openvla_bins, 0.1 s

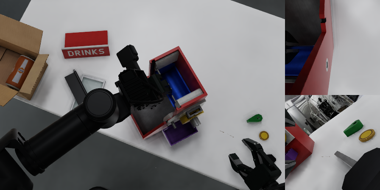R 280 156 980, -47 -68 56, -42 73 54, 63. L 67 -12 993, 45 -1 90, 76 -52 -38, 6. Camera 1075, 0 -25 -97

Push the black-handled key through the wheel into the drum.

138 132 130 115 130 133 175 128 128 128 128 128 128 0
